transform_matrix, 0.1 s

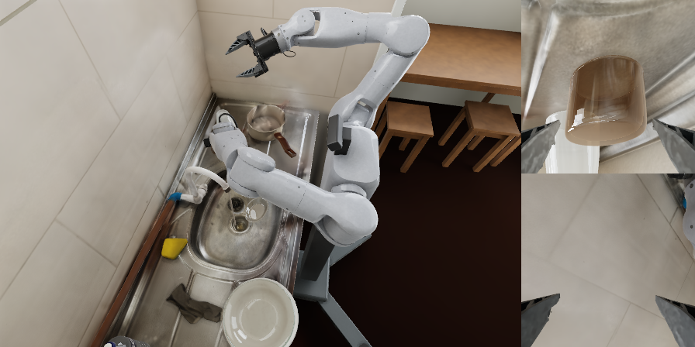R 409 -235 451, 82 46 -34, -57 68 -47, 82. L 506 -231 65, 33 -57 -76, 89 46 3, 82. Camera 156 585 1024, 12 -57 -81, -98 -19 0
right matrix: -0.015 -0.568 0.823 0.409 -0.577 0.677 0.457 -0.235 -0.817 -0.468 -0.338 0.451; gripper: 0.082
left matrix: -0.331 0.885 0.327 0.506 0.680 0.464 -0.568 -0.231 -0.655 0.034 -0.755 0.065; gripper: 0.082

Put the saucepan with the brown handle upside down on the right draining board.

right matrix: -0.015 -0.570 0.822 0.409 -0.577 0.676 0.458 -0.235 -0.817 -0.467 -0.339 0.450; gripper: 0.083
left matrix: -0.331 0.885 0.327 0.503 0.678 0.464 -0.570 -0.225 -0.656 0.033 -0.754 0.079; gripper: 0.083
